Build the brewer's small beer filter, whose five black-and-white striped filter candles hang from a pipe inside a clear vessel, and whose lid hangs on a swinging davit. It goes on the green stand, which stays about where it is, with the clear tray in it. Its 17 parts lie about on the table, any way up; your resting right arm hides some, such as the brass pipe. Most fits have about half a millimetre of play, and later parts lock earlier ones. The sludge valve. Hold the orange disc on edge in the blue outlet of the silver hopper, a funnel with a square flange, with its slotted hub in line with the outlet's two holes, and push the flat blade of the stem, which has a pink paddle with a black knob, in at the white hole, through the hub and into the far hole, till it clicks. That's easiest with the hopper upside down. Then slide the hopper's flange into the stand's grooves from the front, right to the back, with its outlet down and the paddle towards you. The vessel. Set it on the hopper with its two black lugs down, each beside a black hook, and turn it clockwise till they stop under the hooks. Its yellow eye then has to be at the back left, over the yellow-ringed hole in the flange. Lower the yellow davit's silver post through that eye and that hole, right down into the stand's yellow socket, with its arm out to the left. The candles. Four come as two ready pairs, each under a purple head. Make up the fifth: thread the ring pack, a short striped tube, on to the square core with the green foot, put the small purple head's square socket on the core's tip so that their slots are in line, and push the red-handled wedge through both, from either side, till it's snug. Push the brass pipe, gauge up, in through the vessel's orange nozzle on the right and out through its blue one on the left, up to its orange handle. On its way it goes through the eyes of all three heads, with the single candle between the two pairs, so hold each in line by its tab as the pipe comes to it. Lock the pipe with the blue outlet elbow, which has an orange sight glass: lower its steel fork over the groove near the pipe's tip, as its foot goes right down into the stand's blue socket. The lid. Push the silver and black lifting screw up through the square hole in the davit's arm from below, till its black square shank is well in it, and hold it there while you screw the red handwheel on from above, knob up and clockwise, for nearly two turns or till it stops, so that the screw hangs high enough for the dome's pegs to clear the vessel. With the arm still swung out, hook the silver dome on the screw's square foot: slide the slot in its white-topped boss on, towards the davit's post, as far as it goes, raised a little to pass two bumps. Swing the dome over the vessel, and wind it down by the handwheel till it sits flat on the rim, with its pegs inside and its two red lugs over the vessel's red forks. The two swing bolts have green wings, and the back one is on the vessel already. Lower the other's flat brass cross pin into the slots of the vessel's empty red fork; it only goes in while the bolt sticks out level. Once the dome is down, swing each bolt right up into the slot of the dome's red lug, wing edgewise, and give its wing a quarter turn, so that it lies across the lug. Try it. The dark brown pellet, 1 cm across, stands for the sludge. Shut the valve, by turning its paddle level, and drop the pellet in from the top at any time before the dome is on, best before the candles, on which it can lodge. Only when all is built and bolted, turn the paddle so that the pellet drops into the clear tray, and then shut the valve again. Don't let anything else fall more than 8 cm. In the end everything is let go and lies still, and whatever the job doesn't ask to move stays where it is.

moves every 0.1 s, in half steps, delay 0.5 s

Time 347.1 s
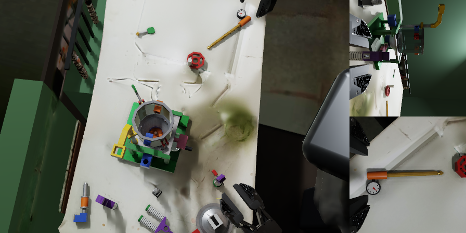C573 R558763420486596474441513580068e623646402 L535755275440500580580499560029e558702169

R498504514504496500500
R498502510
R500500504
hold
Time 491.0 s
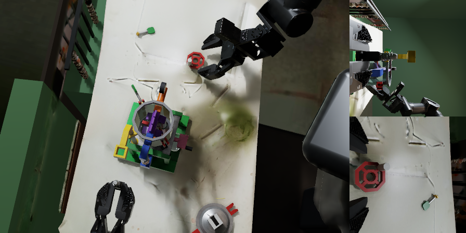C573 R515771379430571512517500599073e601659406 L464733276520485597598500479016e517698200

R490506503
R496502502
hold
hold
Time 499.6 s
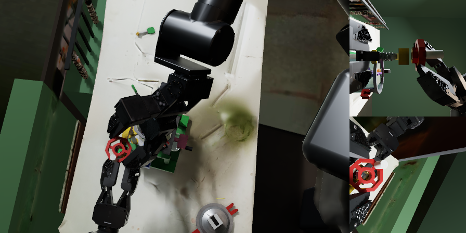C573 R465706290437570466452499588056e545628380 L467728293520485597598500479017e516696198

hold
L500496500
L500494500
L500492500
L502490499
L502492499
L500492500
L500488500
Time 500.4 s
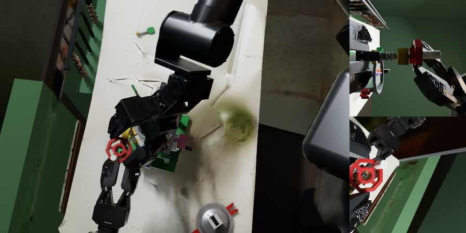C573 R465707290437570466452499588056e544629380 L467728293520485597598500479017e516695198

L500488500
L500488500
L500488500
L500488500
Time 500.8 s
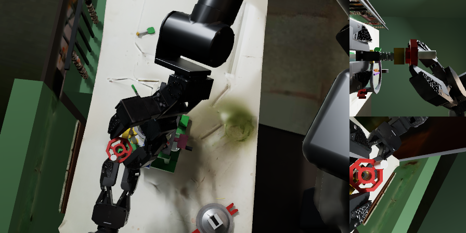C573 R465707290437570466452499587056e544629380 L468726293520485597598500480017e515695196

L500488500
L502488499
L500490500
L500494500
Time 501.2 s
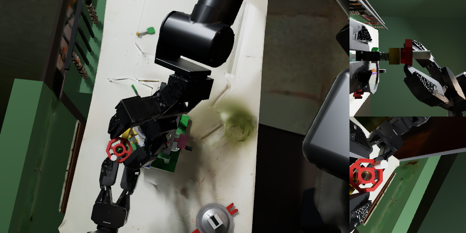C573 R465707290437570466452499587056e544629380 L468724293520485597598500479017e515693194

hold
hold
hold
R500494500 L500494500
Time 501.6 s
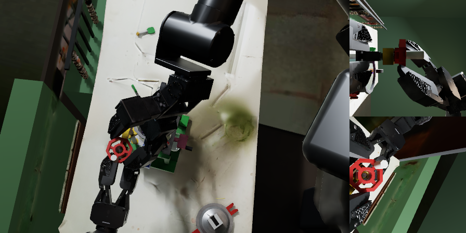C573 R465707290437570466452499587056e544629380 L468721293520485597598500480017e515692193

R500488500 L500486500
R500482500 L500482500
R498478501 L500482500
R498478501 L500484500
R497480499 L500482500
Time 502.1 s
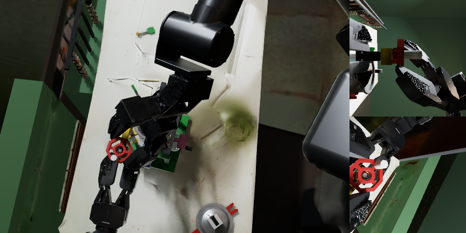C573 R465707290437570466452499587056e544629380 L468721293520485597598500479017e515691192

R497486499 L500488500
R498492501 L500494500
R498494501
R498494501
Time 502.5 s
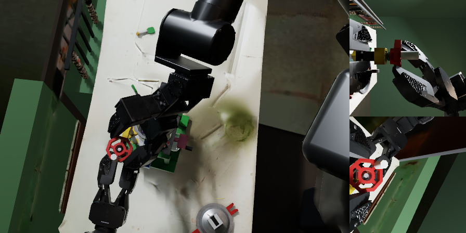C573 R466705290437570466452498587056e545628380 L468718293520485597598500479017e515689190

R498496501
R498496501
R498496501
R498496501
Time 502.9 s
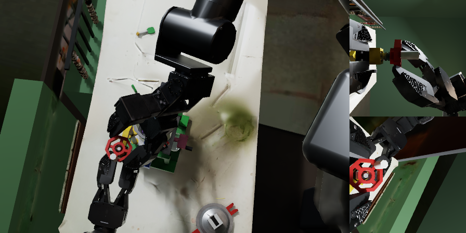C573 R465703290437570466451498587056e545627380 L468716293520485597598500479017e514688189

R498496501
R498496501
R498496501
hold
hold
hold
hold
R500502500
R500504500
R500506500
R503510501
R503512501
R500500500
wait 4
R500502500500500500514
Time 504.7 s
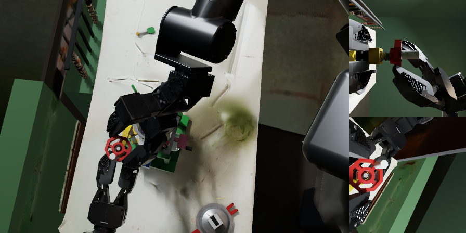C573 R465703290437570466451499587056e545627380 L467716293520485597598500480017e514688189

R500502500498500501512
R500500500498500501510
R504504498
R505506497
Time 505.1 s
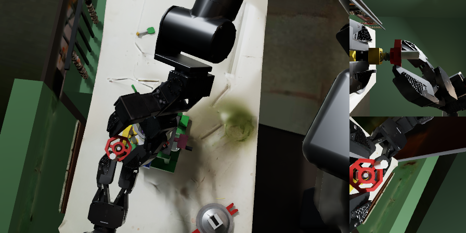C573 R465703290437570466452499587056e545627380 L468716293520485597598500480017e514688189

R505506497
R505506497
R505506497
R505506497
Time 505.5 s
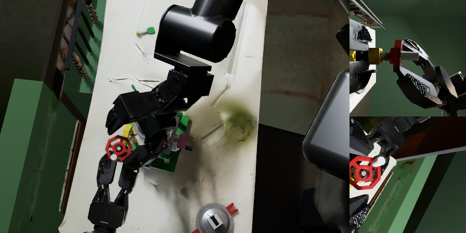C573 R464702290436569466452499588066e546627380 L468716293520485597598500479017e514688189

R504504498
hold
hold
hold
R509492504
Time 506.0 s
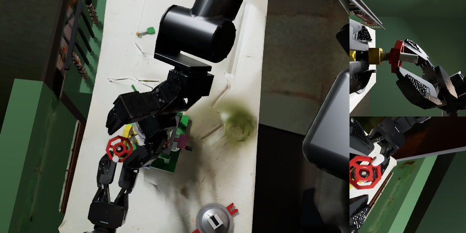C573 R465703290436569466452499588067e545627380 L468716293520485597598500479017e514688189

R518482509
R516450505503500501494
R508424498501500502494
R500438487499500503479
R497470486501502502482
R499490485502502499487
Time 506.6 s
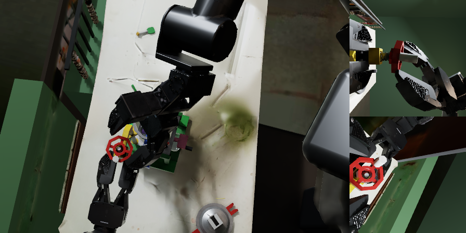C573 R466703291437570466452500587067e546626381 L468716293520485597598500479017e514688189

R496488488500500500495
R495490491498500501483
R498494487500502500484
R499496485500502500488
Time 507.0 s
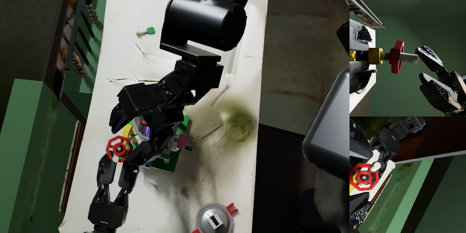C573 R469693289437570466452499588054e549621381 L468716293520485597598500479017e514688189

R498494487500500500495
R497496495
R497496499
R498498501
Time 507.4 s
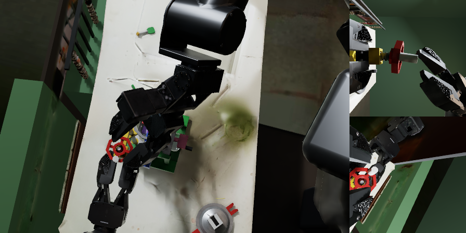C573 R469692287438571466452500588039e548620379 L468716293520485597598500479017e514688189

R498498501
R498496501
R498496501
R497498499
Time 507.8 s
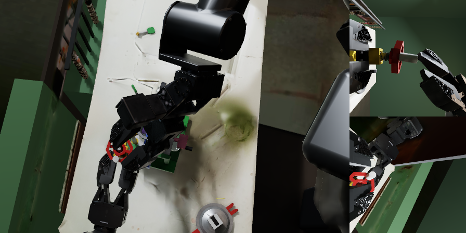C573 R469692285438571466452500588031e546620378 L468716293520485597598500479017e514688189

R498498501
R498496501
R496496502
R496496502
R496498502
R498498501
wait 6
R495504498500500500493
R491510496500502500493
R492514493500500500495
R493516495
R492516497
R494518496
R496514497
R499510498
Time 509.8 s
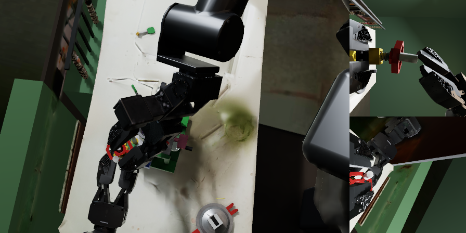C573 R468692284437570467453500588026e546620377 L468716293520485597598500479017e514688189

R500504500
R500504500
R500504500
R502504499
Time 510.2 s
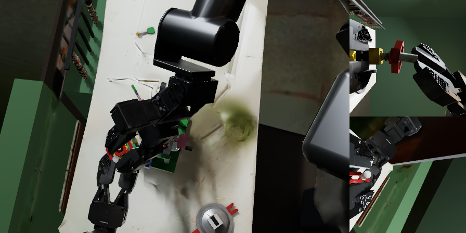C573 R466694283437570467452500588024e544622376 L468716293520485597598500479017e514688189

R502506499
R502506499
R503504501
R503504501
R503504501
R503504501
R503504501
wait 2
R500502500500500500495
R500502500500500500495
R500500500500500500495
R500500500500500500495
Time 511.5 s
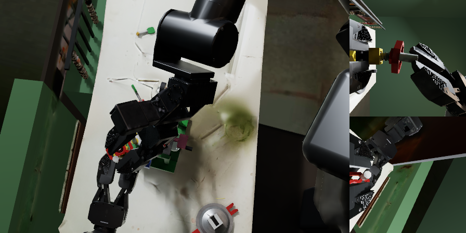C573 R466695283437571467453500588024e544622375 L468716293520485597598500479017e514688189

R500500500500500500495
R499500498500500500495
R499500498500500500495
R500500500500500500495
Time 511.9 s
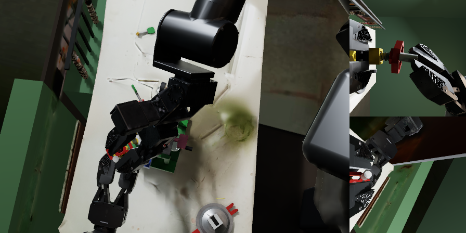C573 R466695283437571467452499588021e544622375 L468716293520485597598500479017e514688189

R500500500500500500495
R500500500500500500495
R500500500500500500495
R500500500500500500508
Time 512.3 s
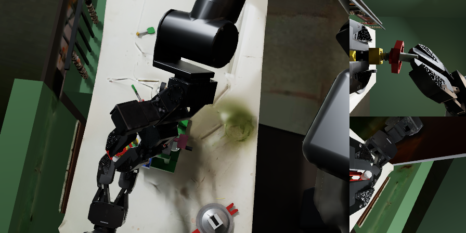C573 R466695283437571467452499588015e544622375 L468716293520485597598500479017e514688189

hold
hold
hold
R495498503
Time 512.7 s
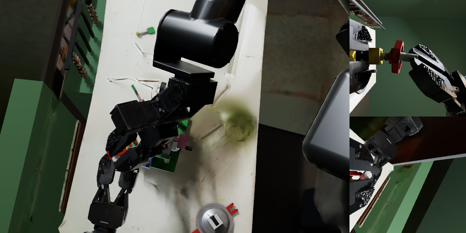C573 R466695283437571467452499588014e544622375 L468716293520485597598500479017e514688189

R492496506
R490496507
R494496505
R496496505
R497498504
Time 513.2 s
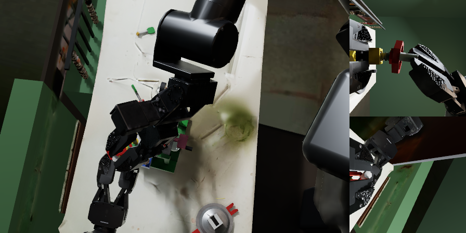C573 R466695283438571467452499588014e544622375 L468716293520485597598500479017e514688189

R497498504
R496498502
hold
hold
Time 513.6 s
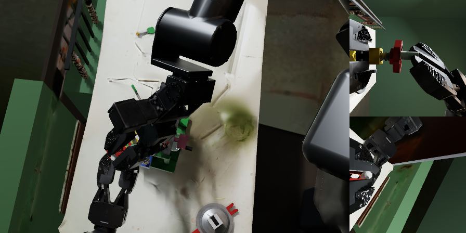C573 R465695284438571466452500588014e544622376 L468716293520485597598500479017e514688189

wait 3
R489500505
R480500513
R477500521
R481502525
R489502530
R494502532
R505502531
